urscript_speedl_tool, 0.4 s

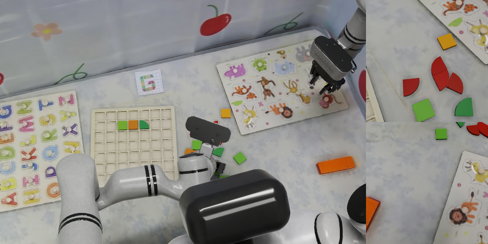R 339 1080 538, -14 98 -10, -60 0 80, 30. L 65 1171 368, 14 92 37, 93 0 -36, 35. Camera 1212, 0 93 37, 100 0 0

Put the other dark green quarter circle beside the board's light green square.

speedl(in_tool([0.000, 0.000, 0.000, 0.00, 0.00, 0.00]), a=5) # right
rq_move(135) # right
speedl(in_tool([-0.002, 0.012, 0.000, -0.01, 0.02, 0.03]), a=5) # left
rq_move(111) # left
